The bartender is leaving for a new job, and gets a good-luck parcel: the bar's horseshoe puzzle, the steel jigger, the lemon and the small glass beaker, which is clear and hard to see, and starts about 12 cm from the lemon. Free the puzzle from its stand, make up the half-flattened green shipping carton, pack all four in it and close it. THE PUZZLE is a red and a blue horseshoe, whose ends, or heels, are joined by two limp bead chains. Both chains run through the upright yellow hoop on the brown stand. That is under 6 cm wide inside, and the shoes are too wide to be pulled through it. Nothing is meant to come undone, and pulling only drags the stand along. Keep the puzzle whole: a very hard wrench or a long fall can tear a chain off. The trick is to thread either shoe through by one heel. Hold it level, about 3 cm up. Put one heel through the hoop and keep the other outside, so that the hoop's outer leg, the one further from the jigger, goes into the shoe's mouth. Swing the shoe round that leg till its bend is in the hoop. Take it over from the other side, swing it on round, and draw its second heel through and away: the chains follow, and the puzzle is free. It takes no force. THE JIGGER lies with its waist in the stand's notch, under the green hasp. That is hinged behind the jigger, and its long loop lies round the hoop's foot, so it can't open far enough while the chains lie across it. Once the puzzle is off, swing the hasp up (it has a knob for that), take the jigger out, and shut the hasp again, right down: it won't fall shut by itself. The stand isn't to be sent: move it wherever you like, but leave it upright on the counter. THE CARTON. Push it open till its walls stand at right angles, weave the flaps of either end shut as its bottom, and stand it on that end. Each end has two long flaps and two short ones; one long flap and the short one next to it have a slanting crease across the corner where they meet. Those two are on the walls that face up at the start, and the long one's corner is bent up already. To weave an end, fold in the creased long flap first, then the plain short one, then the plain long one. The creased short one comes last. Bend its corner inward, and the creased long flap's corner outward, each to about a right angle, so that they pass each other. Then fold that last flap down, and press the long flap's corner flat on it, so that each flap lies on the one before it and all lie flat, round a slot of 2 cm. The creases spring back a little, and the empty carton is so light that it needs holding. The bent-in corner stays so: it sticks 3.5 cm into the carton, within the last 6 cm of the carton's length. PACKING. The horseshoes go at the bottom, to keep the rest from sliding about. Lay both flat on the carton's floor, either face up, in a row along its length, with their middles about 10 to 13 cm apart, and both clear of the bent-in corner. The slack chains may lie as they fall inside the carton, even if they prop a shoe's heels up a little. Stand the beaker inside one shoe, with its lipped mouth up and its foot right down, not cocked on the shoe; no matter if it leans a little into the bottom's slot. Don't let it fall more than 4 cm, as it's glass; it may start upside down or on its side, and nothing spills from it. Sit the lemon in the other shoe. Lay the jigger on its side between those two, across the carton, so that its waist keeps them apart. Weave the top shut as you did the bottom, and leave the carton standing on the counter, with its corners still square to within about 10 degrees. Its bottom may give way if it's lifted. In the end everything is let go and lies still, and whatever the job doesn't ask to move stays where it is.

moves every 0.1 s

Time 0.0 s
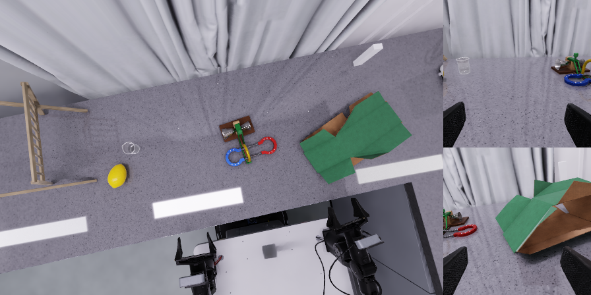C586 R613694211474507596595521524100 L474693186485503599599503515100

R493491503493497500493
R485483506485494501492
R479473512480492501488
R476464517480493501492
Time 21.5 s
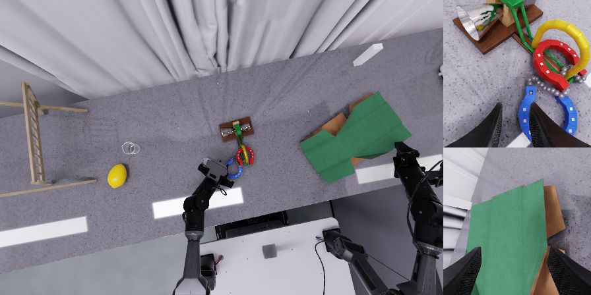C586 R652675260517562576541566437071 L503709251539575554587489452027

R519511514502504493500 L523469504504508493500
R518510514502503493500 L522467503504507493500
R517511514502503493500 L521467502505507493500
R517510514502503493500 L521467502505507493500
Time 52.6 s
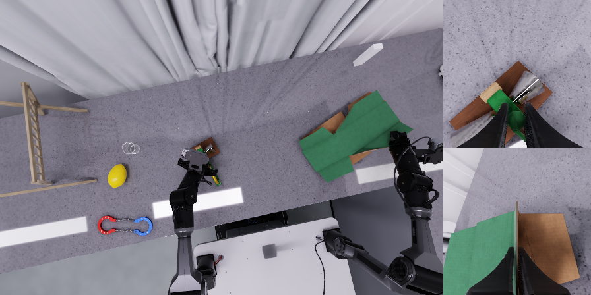C586 R662690277526559576541565436003 L481702259519578560596499472016

L460504474498489500490
L458504473498486500490
L466503477498488499490
L464503476498486499490
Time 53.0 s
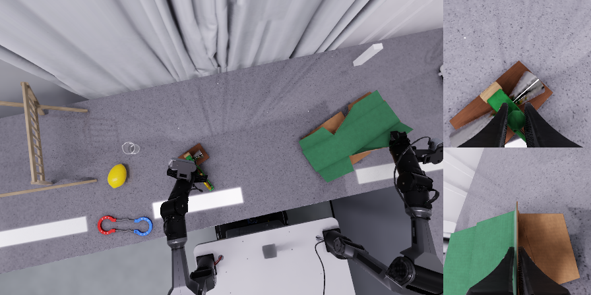C586 R662690277526559576541565436003 L471702252511578561599498484016

L461504475498483499490
L467504479499485500490
L464504477499483499490
L461503475499481500490
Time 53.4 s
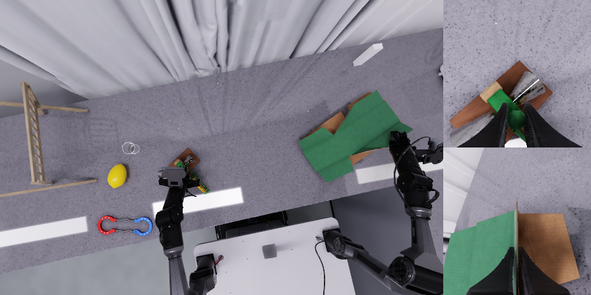C586 R662690277526559576541565436003 L462702246502578562600498499016

L469504480498485499490
L472504482498484499490
L473504483499482499490
L474503484499479499490
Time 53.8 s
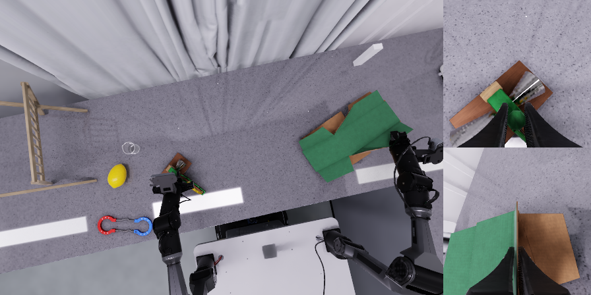C586 R662690277526559576541565436003 L454702241491578561599498517016

L475504484499477499490
L477503486499476499490
L480504487499476499490
L483504489499476499490
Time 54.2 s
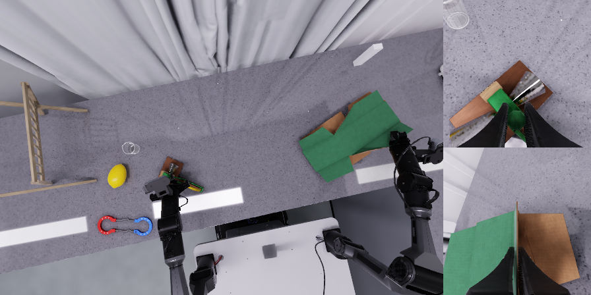C586 R662690277526559576541565436003 L449702238477578557591498540016

L485504489499476500490
R498492501502500502498 L487504489498475500490
R497485501505500504498 L489504491498474500490
R489483508507496505498 L490504493498474500490
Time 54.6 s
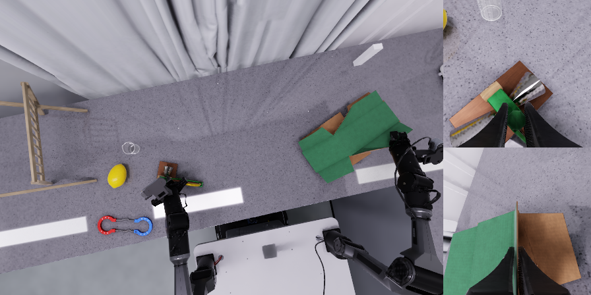C586 R661689277524559577540566437003 L446702236463578550578497562016

R483481515508493505498 L490504494498473500490
R475483521509489505498 L490504494498472500490
R471486524509487505498 L491504493497471500490
R465492526508486506498 L491504492497471501490
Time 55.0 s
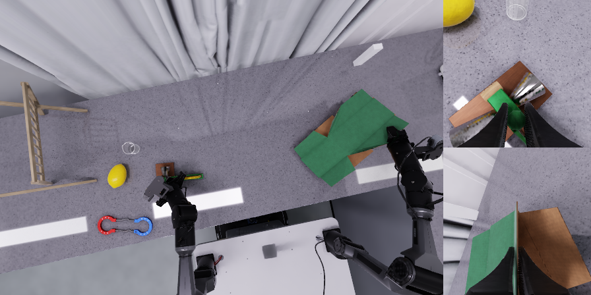C586 R654686282511554583542573447003 L446701236453579539559495581016

R462496527507486508498 L491503491497472502490
R459497526507485509498 L490504490496474502490
R456498525507484510498 L490504489496475503490
R452497524507482510498 L490504488495481504490
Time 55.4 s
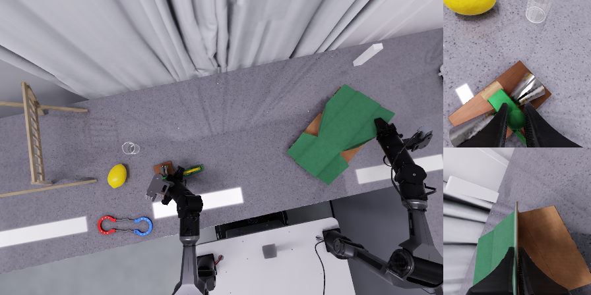C586 R644687290496548588545579458003 L446701237447580529540493591016

R450495524507481511498 L490504487494487504490
R446494522507480511498 L489504487494491505490
R442492520506479511498 L489504488494493505490
R452491514505483509498 L490504488495494505490
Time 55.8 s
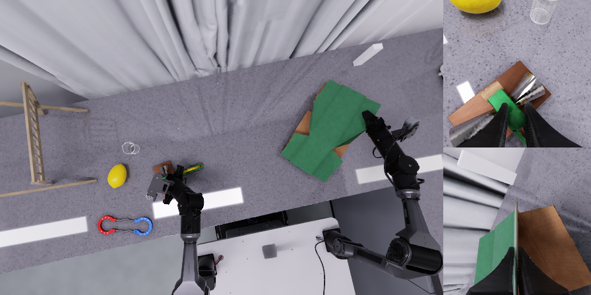C586 R634689297482544588545583468003 L446701237446580527536493593016

R449489511504483509498 L490504488495494505530
R444488510504481509498 L490504489495494504530
R447488508504482509498 L491503489495496503522
R443487507504481508498 L499490491498501501500
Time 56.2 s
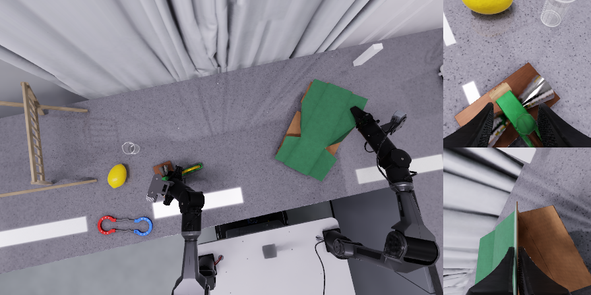C586 R624689301472542586547584474003 L445702235443579522531496595044

R439486507503480508498 L506478493503505499500
R442485505503481508498 L510473494505507497500
R440485504502480509498 L515469494506509496500
R438485503502480509498 L519470494507510495500
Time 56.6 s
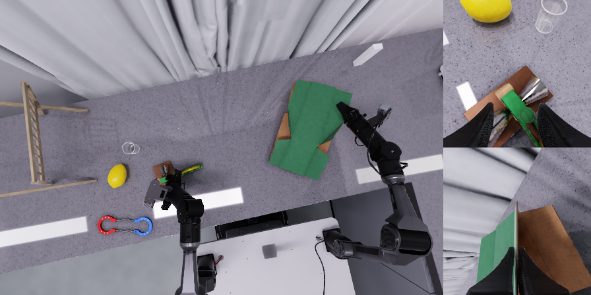C586 R611690305460541582549585481003 L446694233445579529535490593044

R442485502501481508498 L519474496506510495500
R441485499501481508498 L524480493505512497496
R439484497501480508498 L529486489504515498500
R442484495501481508498 L531490489504516499500
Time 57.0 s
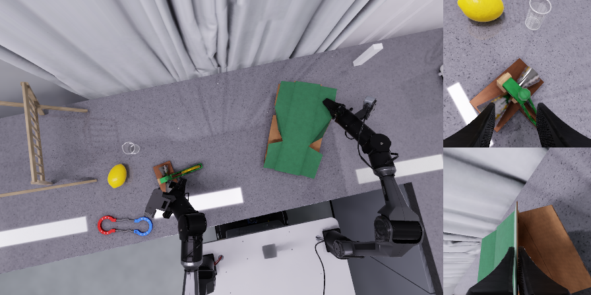C586 R598690308449540576550586488003 L452687229450579537543486589041

R441483492500481508498 L534494489504518500493
R439482490500481507498 L538497489504520501493
R441482489500481507498 L538500489504520501500
R441481487500481507498 L539500489504521502492
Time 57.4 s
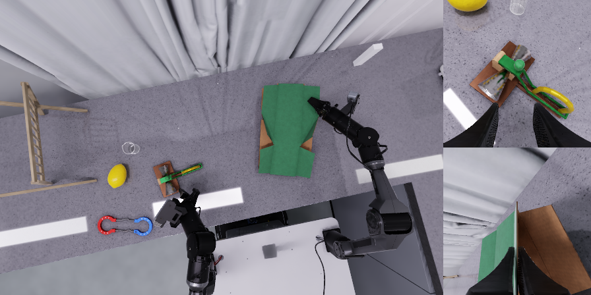C586 R584690310439540568551586495003 L462686223457577547557483580033

R440481485500481507498 L539500489504521502493
R442481485500481507498 L537499490503521503500
R442480484499481507498 L538499489503521503493
R441480483499481507498 L540500488503522503493
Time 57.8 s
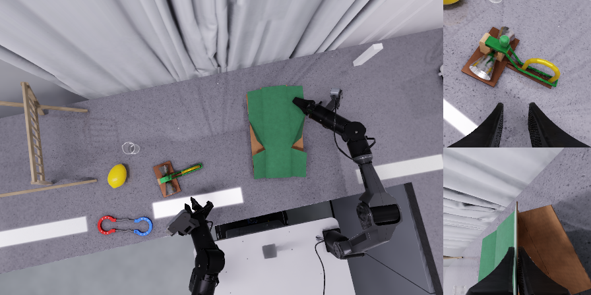C586 R570691310430540559551586502003 L473686216465575556572483567023

R444479483499482507498 L538501489503521503500
R447479482499483507498 L540501489503521504493
R450479481499484506498 L543502487503522504493
R457478481498486506498 L538502489503520503500
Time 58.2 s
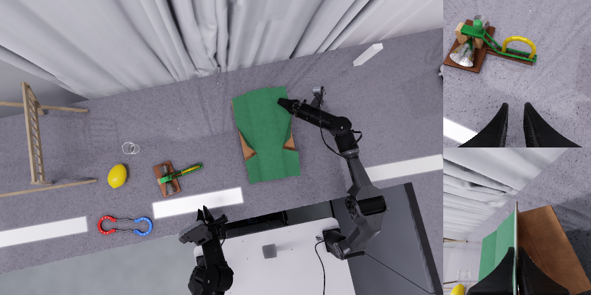C586 R556692309422540549550586508003 L484685211475572565585484550015

R461478480498487506498 L538503488502519503493
R464478480499487506498 L541504486502519504494
R468477480499488506498 L537505488501517504500
R469477480499488506498 L538507491501517505500
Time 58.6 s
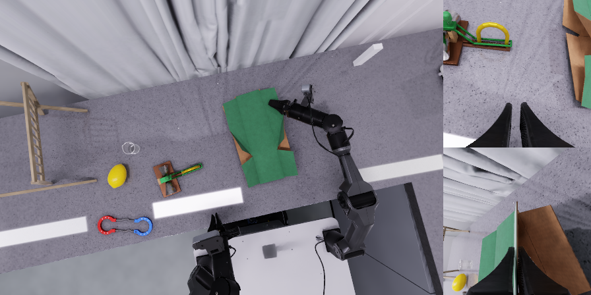C586 R548692308419540542549587512003 L495685205486569571593485533009

R468477479499488506498 L542508492501517507500
R471477479499489506498 L538508494501515507500
R478476480499491506498 L539511498501514508491
R484475481499493506498 L543515501500514510491
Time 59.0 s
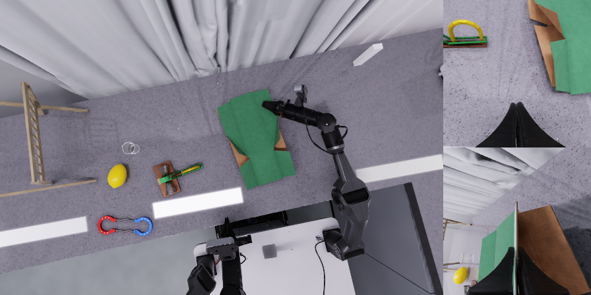C586 R543693307417540538548587514003 L506684203495566575597487518000

R488474483499494506498 L541515502500512510500
R490474484499495506498 L542517506500511512500
R490474485499495506498 L543517510501510513500
R490474484499495506498 L544516513502509512500
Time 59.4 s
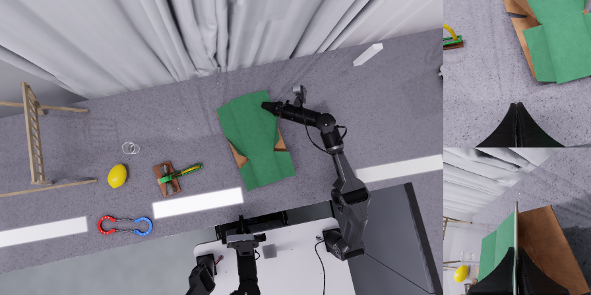C586 R542693306416540536548587514003 L519689204495565575600498508000

R491478487499495506498 L545516515502508512500
R494483491500497505498 L545516516502508512500
R496491495501499504498 L546516517502508513500
R497494496 L534512512502507510500
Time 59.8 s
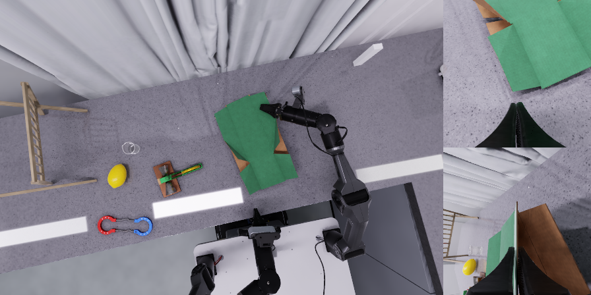C586 R540691303413538533544589514003 L532694209494564577600509501000

R499498499 L532512512502506510500
R500499500 L535512514502506510500
R500500500 L538513515502506511500
R500498500 L529511511502506510500
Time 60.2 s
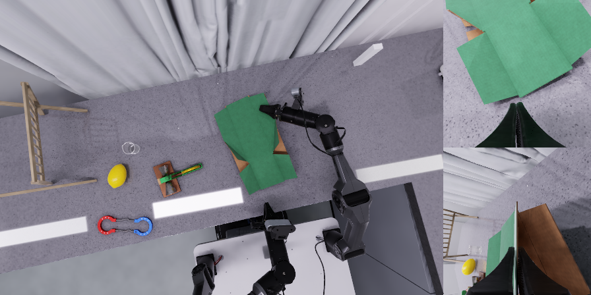C586 R540692303413537533544589514003 L543698214492562578598517496000

R500498500 L524508509502505509500
R500499500 L521506508502505509500
R500500500 L520505508502504508500
R500501500 L516503506502504508500
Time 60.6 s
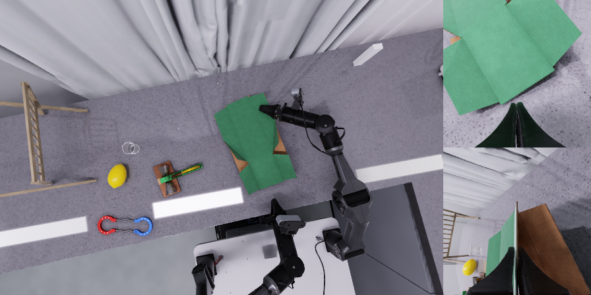C586 R540692303413536534543589515003 L550701216492561579597523492000

L512502505502503507500
R500501500 L509500504502502506500
L507499504502502506500
R500501500 L506499503502502506500
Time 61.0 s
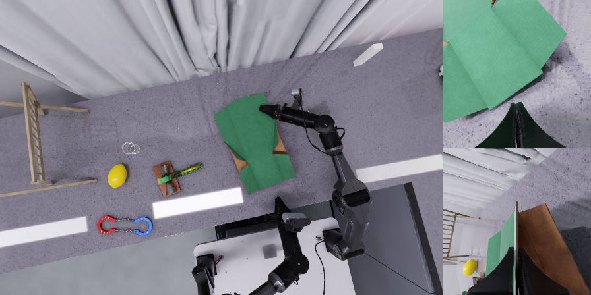C586 R540693303413536534543589515003 L554702218492560580596526490000

R500502500 L505498503502502506500
R500503500 L505498503502501506500
R500503500 L503497502502501505500
R500502500 L500496501502500504500
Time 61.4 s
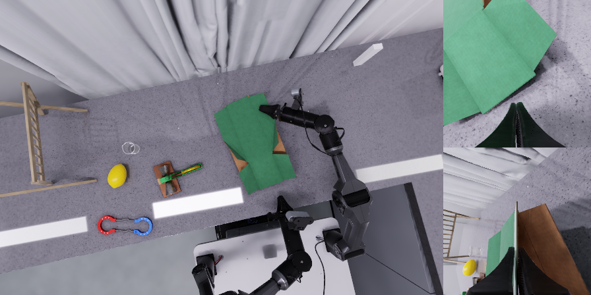C586 R540693303413536534542589515003 L556704219492560580595529489000

L498495500502500503500
L497495500501500503500
L497494500501500503500
L497494500501500504500
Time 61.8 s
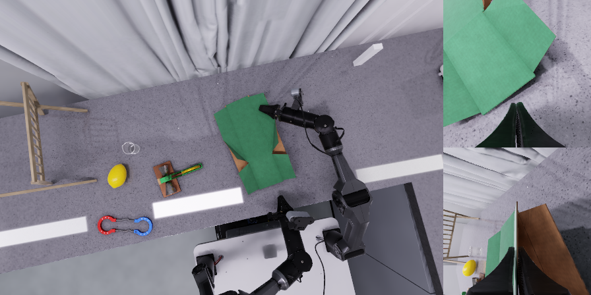C586 R540693303413535534542589515003 L556703219491559580595530489000

L497496500501500503500
L498497499
hold
hold
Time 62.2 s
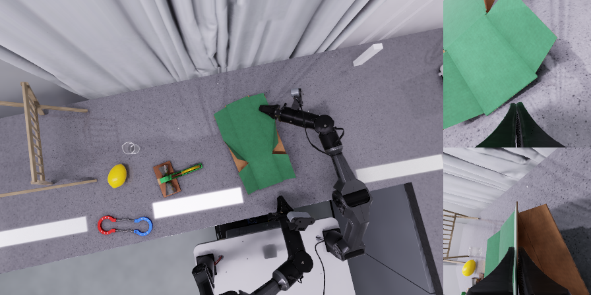C586 R540693303413536534542589515003 L556703219490559580594532489000

hold
hold
L503508506
L506517511
L508524515500499499500
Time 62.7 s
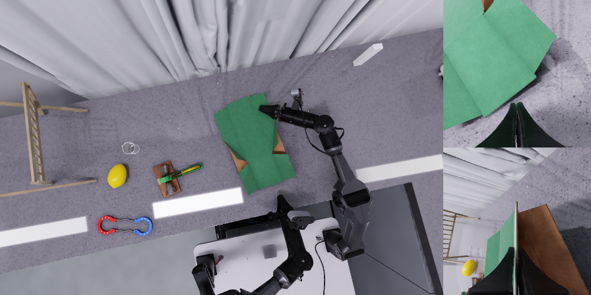C586 R540693303413536534542589515003 L557705220489558581593534488000

L509527517
R503491491500499499498 L506521517
R506483484500499498498 L503515516
R508476478501500497498 L501511515
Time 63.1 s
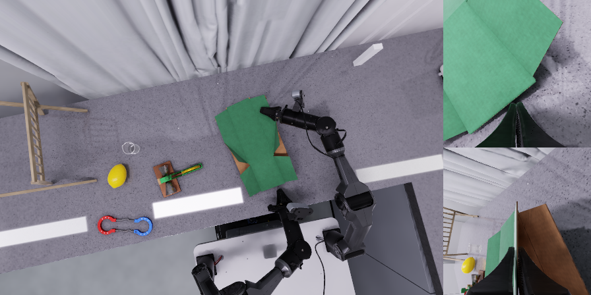C586 R541691300413537533544588516003 L558712225489558581593534489000

R509472476501500497498 L500509514
R510474474501501496498 L500506510
R510480472499500496498 L498503507
R510485470499500496498 L496502506
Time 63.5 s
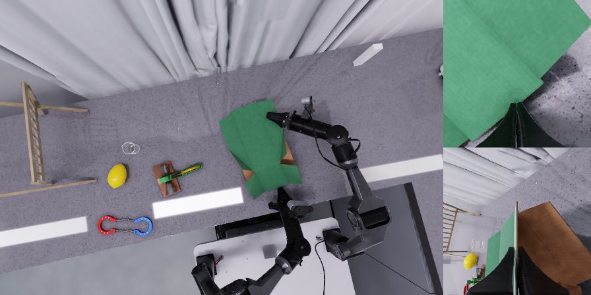C586 R545681292415539536547586519003 L560713226491558581594533487000

R511491468498500496498 L496502505
R511497469499500495498 L496502505
R510504472499500494498 L495501505
R507510479498499494498 L495501505
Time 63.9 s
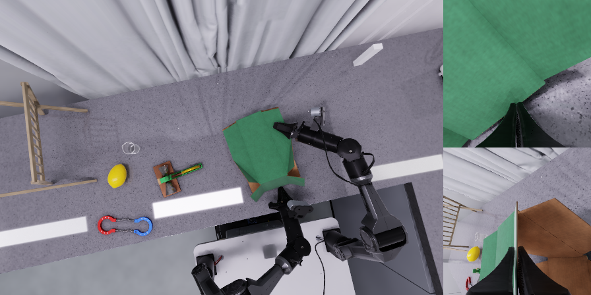C586 R549674282417540538550584521003 L560713226491558581594532487000

R505514483497499495498 L496501505
R504517485497499495498 L497501504
R503518487497499495498 L498501501
R502518491497499496498
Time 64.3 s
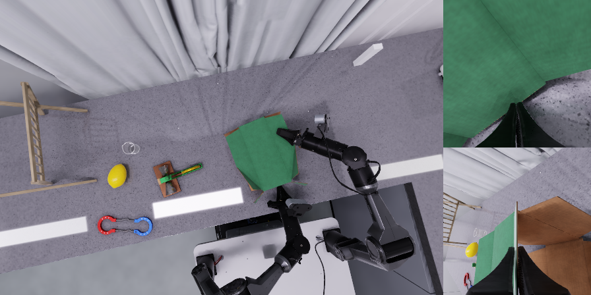C586 R551672277417542538552583521003 L559713227490559580594531489000

R501519492497499496498
R500520493497499496498
R500520493497499496498
R500521493496499496498
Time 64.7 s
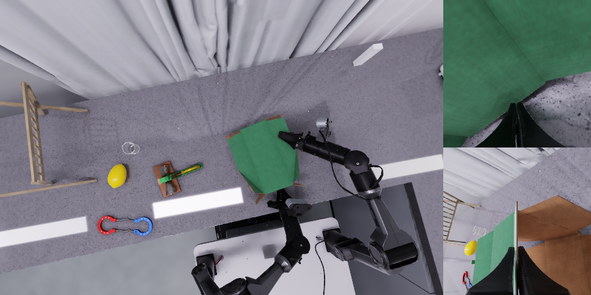C586 R552672274418542539553582522003 L559714227490559580594531489000

R499521494496499496498
R499521497496499496498
R498521499496499496498
R498521500496499497498
